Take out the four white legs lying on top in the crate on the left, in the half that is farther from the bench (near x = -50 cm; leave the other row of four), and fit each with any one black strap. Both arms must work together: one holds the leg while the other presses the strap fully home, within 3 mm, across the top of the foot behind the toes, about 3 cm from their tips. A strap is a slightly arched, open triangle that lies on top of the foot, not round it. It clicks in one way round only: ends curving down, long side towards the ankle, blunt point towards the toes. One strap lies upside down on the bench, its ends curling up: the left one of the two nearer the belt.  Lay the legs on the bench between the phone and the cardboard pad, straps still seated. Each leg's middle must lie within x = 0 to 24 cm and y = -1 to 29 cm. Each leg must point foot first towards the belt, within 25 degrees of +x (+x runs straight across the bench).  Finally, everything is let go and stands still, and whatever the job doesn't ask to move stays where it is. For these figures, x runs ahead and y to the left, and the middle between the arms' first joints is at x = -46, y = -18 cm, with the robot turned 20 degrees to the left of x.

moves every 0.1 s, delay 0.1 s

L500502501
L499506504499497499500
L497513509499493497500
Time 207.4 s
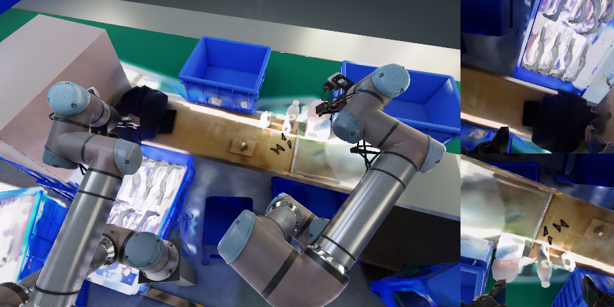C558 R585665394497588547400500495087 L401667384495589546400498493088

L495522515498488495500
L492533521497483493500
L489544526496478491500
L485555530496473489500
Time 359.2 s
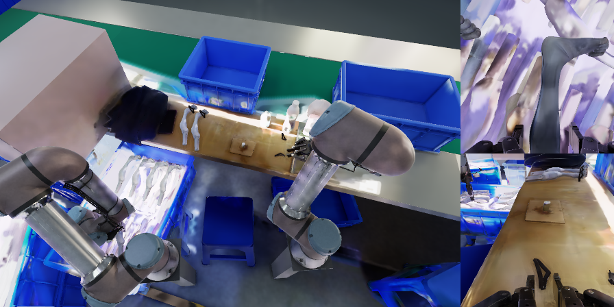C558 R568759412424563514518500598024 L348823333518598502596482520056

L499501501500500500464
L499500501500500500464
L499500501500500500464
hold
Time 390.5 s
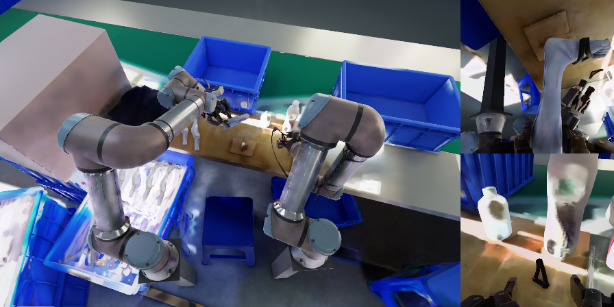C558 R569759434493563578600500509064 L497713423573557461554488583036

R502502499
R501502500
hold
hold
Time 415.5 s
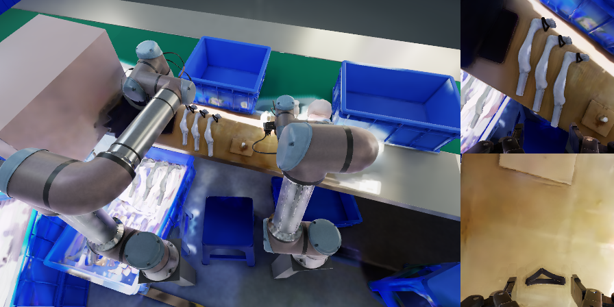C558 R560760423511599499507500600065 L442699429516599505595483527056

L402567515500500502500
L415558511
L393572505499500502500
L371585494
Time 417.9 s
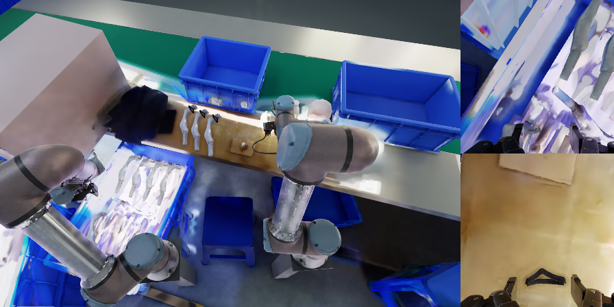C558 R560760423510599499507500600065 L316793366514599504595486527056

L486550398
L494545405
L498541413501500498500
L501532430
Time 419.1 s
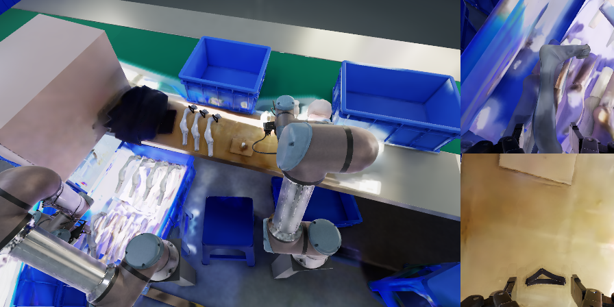C558 R560760423510599499507500600065 L310812326516599505595483527056

L500499503
L500499502
L500499502
hold
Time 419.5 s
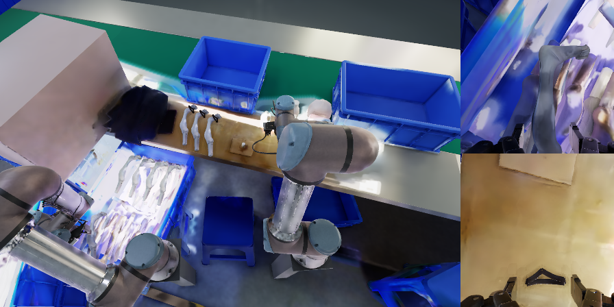C558 R560760423510599499507500600065 L310812327516599505595483527056

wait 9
L500506500500499500500
L501512501499497499500
L501516501499496499500
L503520501499497499500
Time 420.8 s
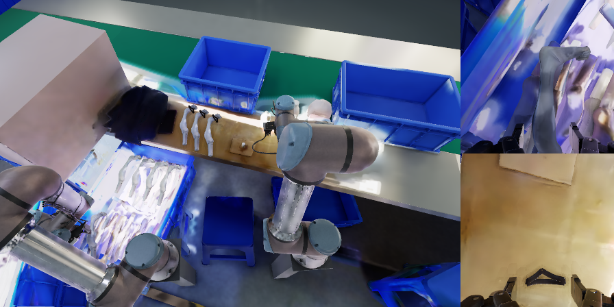C558 R560760423510599499507500600065 L310812327516599505595483527056

L504522502
L504521502
L504521502
L504522502
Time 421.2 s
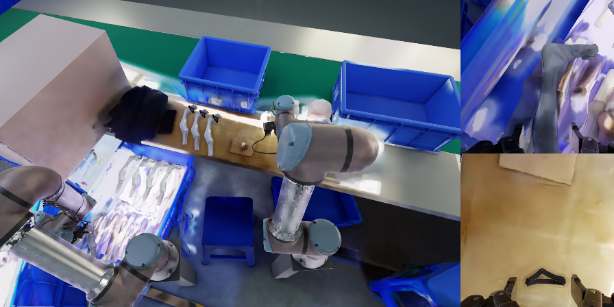C558 R560760423510599499507500600065 L311817327517598505594483529056

L504521502
L504519502
L503514501
L503510501
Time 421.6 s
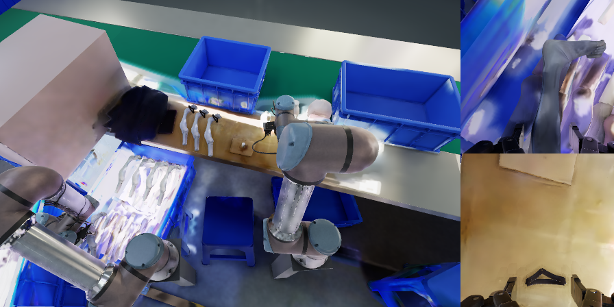C558 R560760423510599499507500600065 L311822328517598505594483529056

L502506501
L502504501
L501502501500500500464
L501502501500500500464
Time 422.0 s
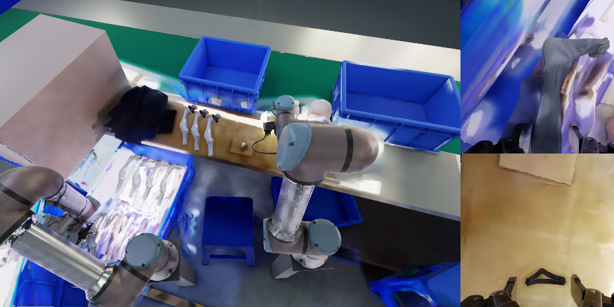C558 R560760423510599499507500600065 L312824328517598505594483529056

L501501500500500500464
hold
L501500500500500499473
L501500500500500499483
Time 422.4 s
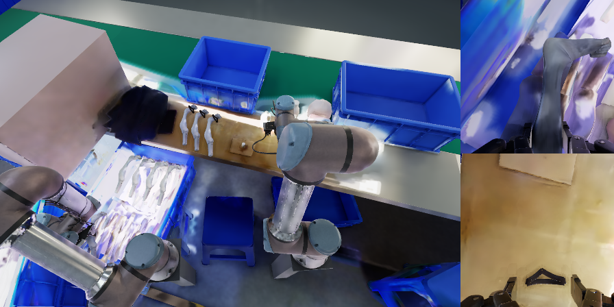C558 R560760423510599499507500600065 L312824328517598505594483529037

L501500500500500499483
L500500500500500500483
hold
hold
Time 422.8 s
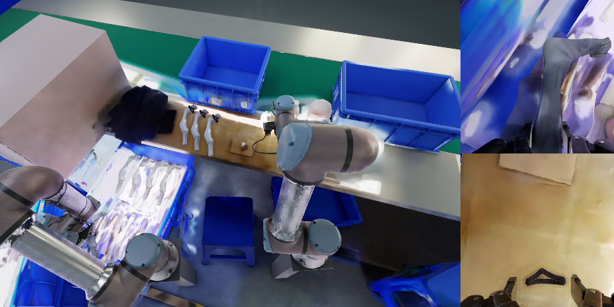C558 R560760423510599499507500600065 L312824328517598505594482529037

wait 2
L500477499
L500454499
L500431499
L500417500
L512413509504506499490
L524413518508513498490
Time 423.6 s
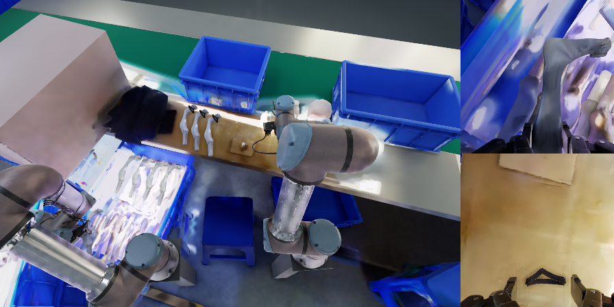C558 R560760423510599499507500600065 L312810328517598505594482529037

L523434518508512498490
L531436524511516497490
L535435528512519497490
L541429532514522496490
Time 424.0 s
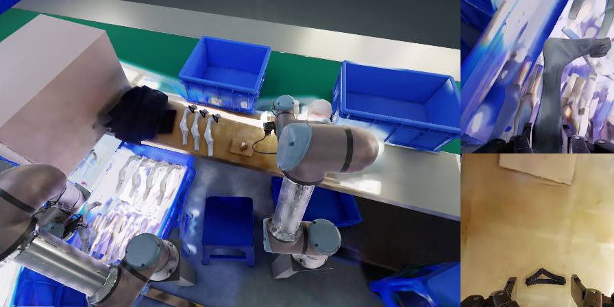C558 R560760423510599499507500600065 L317792332519598509596479518037

L533443526512518497490
L536440528513520497490
L537438529513521496490
L542431533515523496490
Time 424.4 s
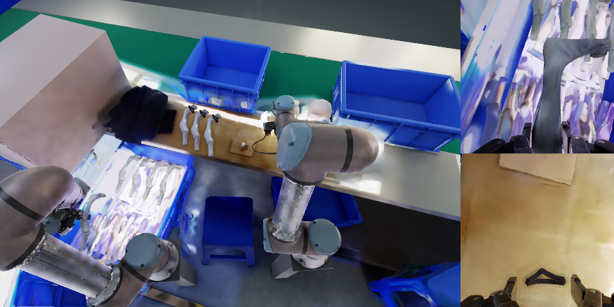C558 R560760423510599499507500600065 L326778338525596516597475500037

L545424536516525496490
L536440528513519497490
L537438528513520497490
L537436530513521497490
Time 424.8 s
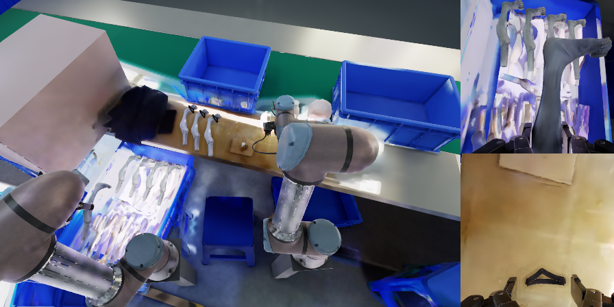C558 R560760423510599499507500600065 L336762346532592522594473479037

L541429533515523496490
L533443527512518497490
L535439528513519497490
L537436529513520497490
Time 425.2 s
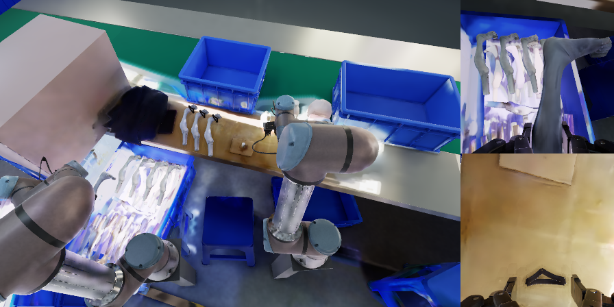C558 R560760423510599499507500600065 L345747352539589526588473460036

L530448523511516497490
L522462517508512498490
L513477510505507499490
L507488506502504500490
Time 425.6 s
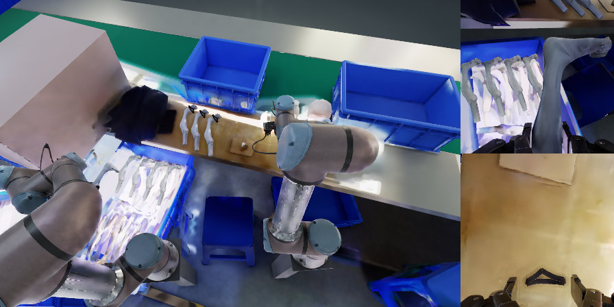C558 R560760423510599499507500600065 L352735358544585528581475447036

L503493503
L501496502
L500497501
hold
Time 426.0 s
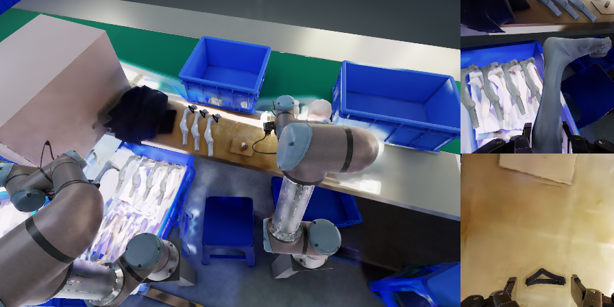C558 R560760423510599499507500600065 L353733359545585528579476444036

hold
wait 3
L501501506501500500490
L504500524503503501490
L511497551506508502490
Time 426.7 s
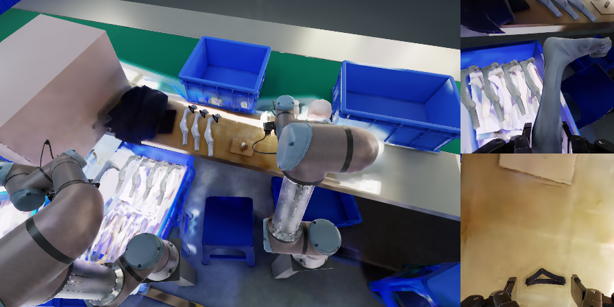C558 R560760423510599499507500600065 L353732359545585528579476444036

L522495584510513502490
L539491617514519503490
L536492599512516502490
L556490618514520502490
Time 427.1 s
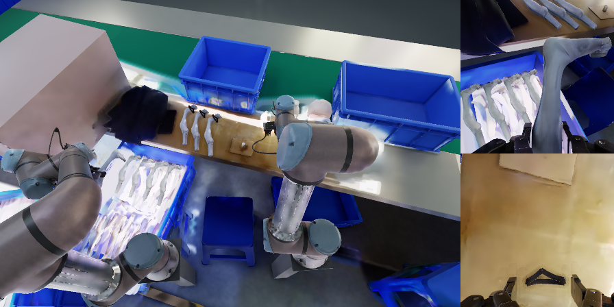C558 R560760423510599499507500600065 L358731376546584529574482435036

L582487632517524501490
L572489608514520500490
L601486621517524499490
L580490587513518499490
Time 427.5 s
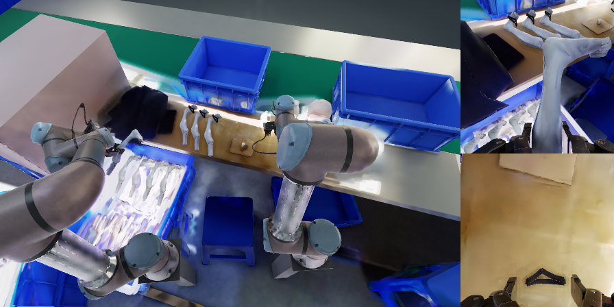C558 R560760423510599499507500600065 L371729401550581531564490423036

L611487598515522497490
L588490572511517497490
L621487580514522495490
L596490559511517496490
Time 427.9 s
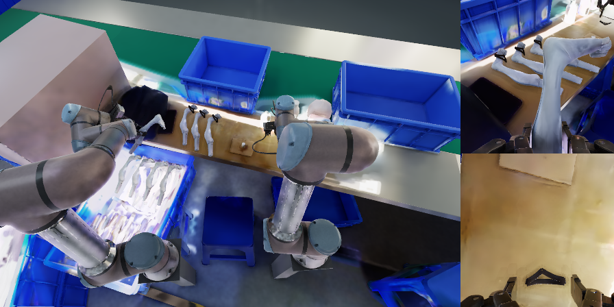C558 R560760423510599499507500600065 L397726426557576531548500412036

L627488563513522494490
L600491545510517495490
L627489545511521494490
L598492531508516495490
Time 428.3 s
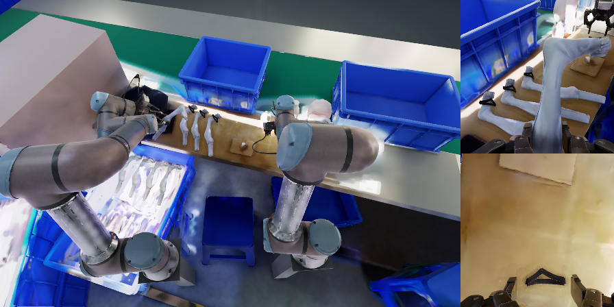C558 R560760423510599499507500600065 L424723440565570529534507406036

L618490528509519494490
L625490521510520493490
L601492514508516494490
L596493509507515494490
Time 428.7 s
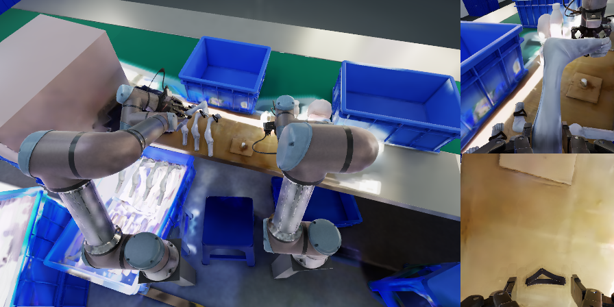C558 R560760423510599499507500600065 L451720446572565523519514403036

L574495504505511495490
L552496502503508497490
L532498500502505498490
L518499500501503499490
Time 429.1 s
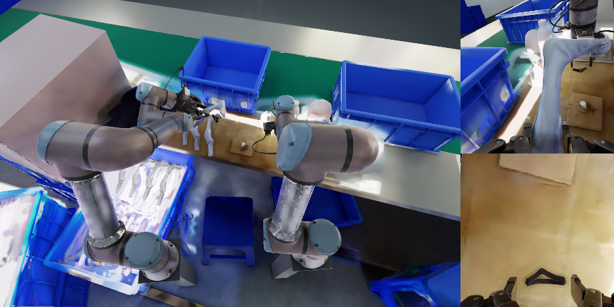C558 R560760423510599499507500600065 L470719447577561519510518402036

L509500500
L505500500
L503500500
L501500499
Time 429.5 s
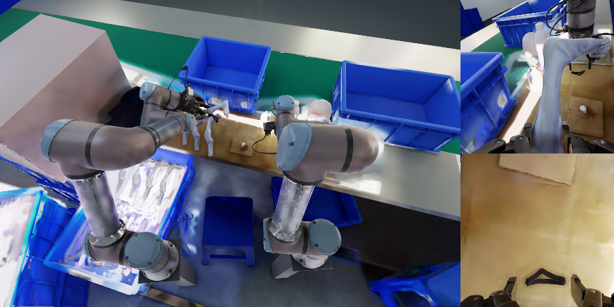C558 R560760423510599499507500600065 L473719447578561518508518402036

L500501499
L500501500
hold
R501500500
R501501500500501500500
R501502501
R502503501
R502504501500502500500
R502505501
R502505501
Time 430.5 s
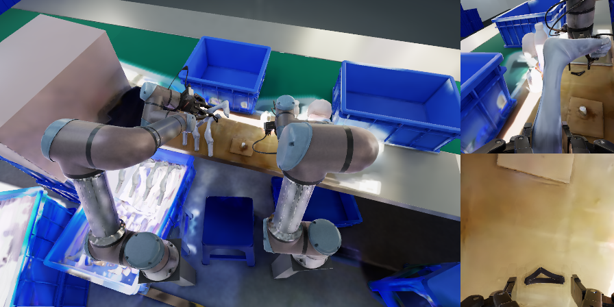C558 R560760423511599499508500600065 L473719447578560518508518402036

R502505501
R501505501499502500500
R501505501
R501505502
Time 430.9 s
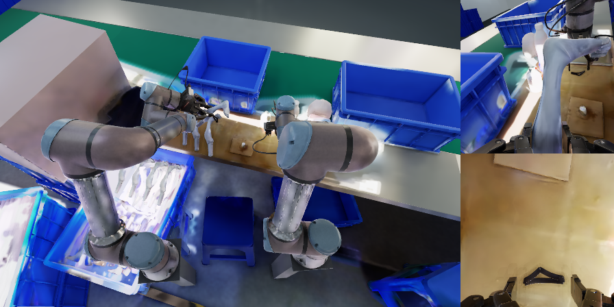C558 R561761423510599499509500600065 L473719447578560518508518402036

R502505502
R502505501500502500500
R502505501
R502505502
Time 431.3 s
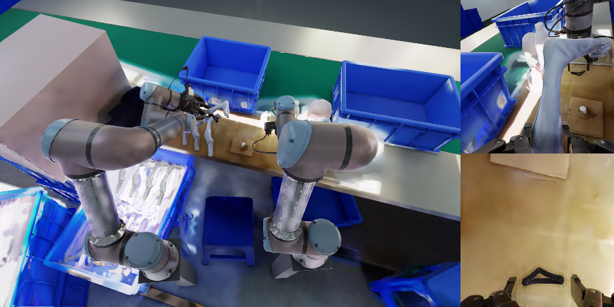C558 R561762424510599499510500599065 L473719447578560518508518402036

R501506501
R501507500
R500507499
R500507499
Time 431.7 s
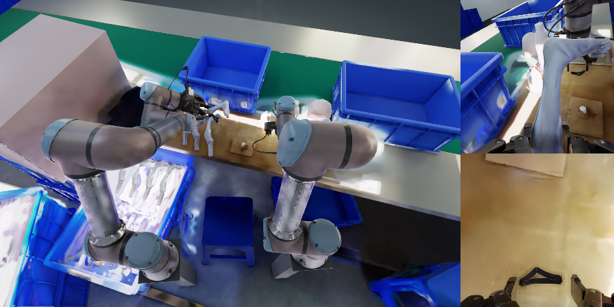C558 R562763424511599499511499599065 L473719447578560518508518402036

R500506499
R500506499
R500506499
R500506499
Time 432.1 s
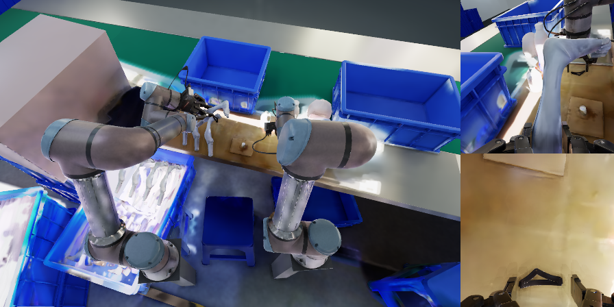C558 R562763424511599499512499599065 L473719447578560518508518402036

R500507499
R500507499
R500507498
R500507498
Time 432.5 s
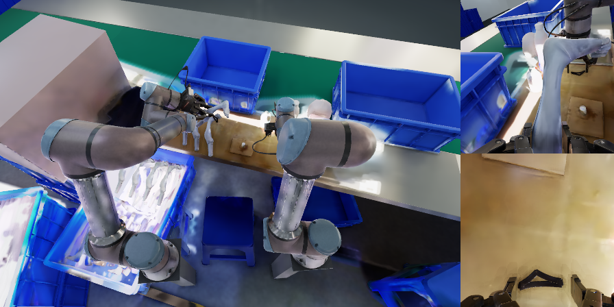C558 R562764425511599499512499599065 L473719447578560518508518402036

R500506498
R500506499
R500505499
R500506499
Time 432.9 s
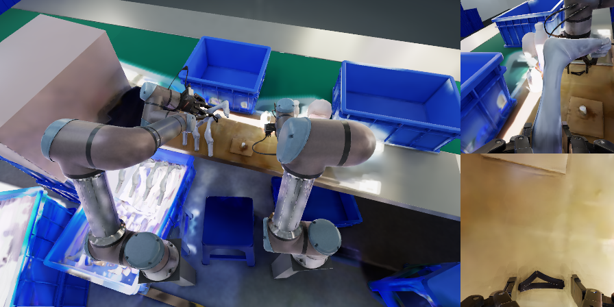C558 R562765424511599499512499599065 L473719447578560518508518402036

R500506499
R500506499
R500506499
R500506499
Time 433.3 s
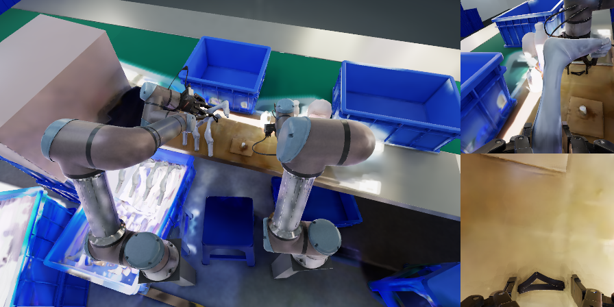C558 R562766425511599499512499599065 L473719447578560518508518402036

R500506499
R500506498
R500506498
R500506498
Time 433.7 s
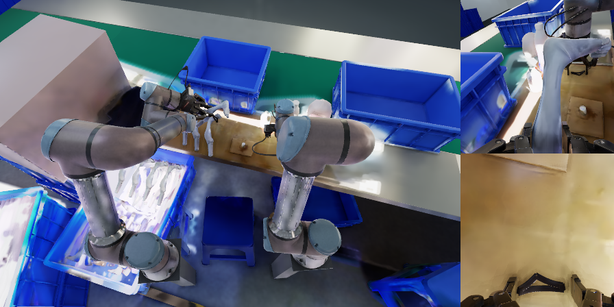C558 R562767425511599499512499599065 L473719447578560518508518402036

R500506499
R500500500
hold
R500499499
